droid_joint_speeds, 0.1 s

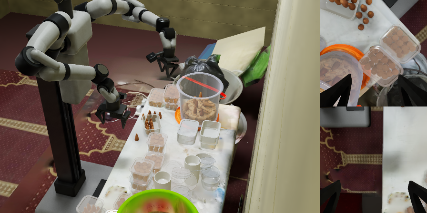R joints -60 81 -85 -140 -3 50 -52, 265 -215 168, -4 -1 -100, 100 -1 -4, 89. L joints -24 64 -23 -131 -17 -5 -95, 387 161 223, -9 -13 -99, -70 71 -2, 61. Camera 846 -1446 1274, -23 76 -60, 96 29 0

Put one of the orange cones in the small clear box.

[-0.02, -0.01, -0.01, 0.00, 0.00, 0.01, 0.00, 0.01, -0.36, -0.71, -0.17, 0.58, -0.34, 0.95, -0.25, 0.42]
